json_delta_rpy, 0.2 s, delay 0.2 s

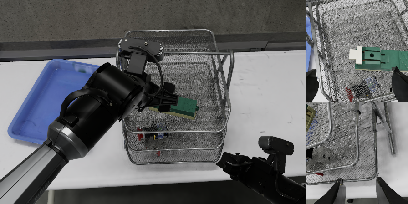R 269 -140 123, 71 40 -58, 2 -84 -55, 36. L 368 58 265, 59 -18 -79, -29 -96 1, 81. Camera 8 55 735, 58 -2 -82, -4 -100 0

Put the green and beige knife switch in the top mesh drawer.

{"right": {"rotation": {"roll": 0.2, "pitch": -0.1, "yaw": 0.1}}, "left": {"position": {"x": -5.2, "y": 3.2, "z": 1.0}, "rotation": {"roll": 0.0, "pitch": 0.1, "yaw": 0.2}, "grip": 0.82}}
